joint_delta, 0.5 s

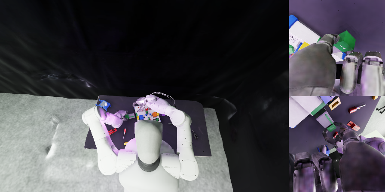R joints 105 0 -40 56 -57 6 17, 493 126 161, -31 31 -90, -82 -57 9, 49, tips -44 -65 202, -40 -123 200, -18 -75 99, 1 -78 91, 19 -87 80. L joints 120 -30 -80 102 -43 -37 -16, 452 226 51, 7 -24 -97, 95 30 0, 32, tips -44 76 197, -44 118 199, -17 75 101, 3 76 93, 21 82 84. Camera -86 36 1324, 53 2 -85, 8 -100 2

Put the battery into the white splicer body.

R485504515484490505500503t500500500i500501500 L491498502503499492501493t500500500
